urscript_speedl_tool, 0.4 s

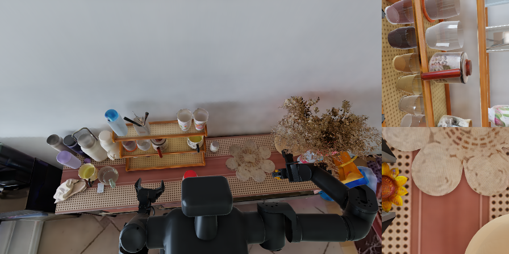R 540 1213 288, -3 99 17, 99 1 10, 64. L -191 1081 237, 8 29 95, 100 2 -9, 107. Camera 1490, 1 90 44, 100 -1 0

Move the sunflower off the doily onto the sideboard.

speedl(in_tool([-0.057, 0.101, -0.009, 0.00, 0.00, 0.00]), a=5) # right
rq_move(151) # right
speedl(in_tool([0.000, 0.000, 0.000, 0.00, 0.00, 0.00]), a=5) # left
rq_move(0) # left
